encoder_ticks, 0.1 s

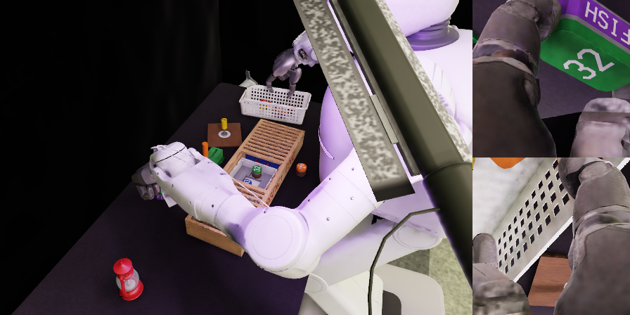R joints 36 -85 40 108 -112 20 -11, 395 -390 115, -1 -12 -99, -100 9 0, 59, tips -56 -60 202, -53 -131 202, -26 -77 96, -5 -81 91, 14 -87 80. L joints 49 -41 42 79 -121 31 -11, 544 216 77, 0 -13 -99, 99 12 -1, 49, tips -47 67 199, -48 129 199, -22 72 103, -2 75 100, 16 82 88. Camera 82 756 804, 30 -69 -66, -91 -40 1
2461,1085,2506,3276,779,2281,1928,59,-56,-60,202,-53,-131,202,-26,-77,96,-5,-81,91,14,-87,80,2609,1581,2521,2951,670,2401,1927,49,-47,67,199,-48,129,199,-22,72,103,-2,75,100,16,82,88

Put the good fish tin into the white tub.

2461,1085,2506,3276,779,2281,1928,61,-56,-60,202,-53,-131,202,-26,-77,96,-5,-81,91,14,-87,80,2592,1565,2503,3086,697,2444,1899,30,-47,67,199,-47,128,199,-22,72,103,-2,75,100,16,82,88
